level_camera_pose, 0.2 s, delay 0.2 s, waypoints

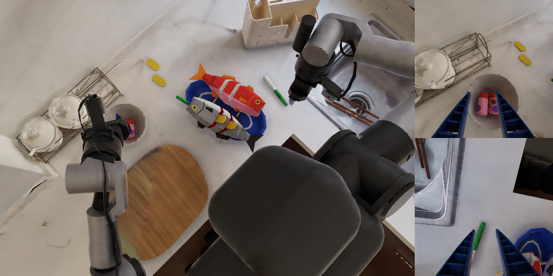R 274 996 339, -1 98 -21, -53 -18 -83, 34. L -279 917 248, -18 71 68, 97 0 26, 39. Camera 1240, 0 98 21, 100 0 0
R568749335499598479447482417034 L430729312482571568597500526039

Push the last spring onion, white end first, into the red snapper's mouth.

R565750337508597478430490429034 L430729312482571568597500525041
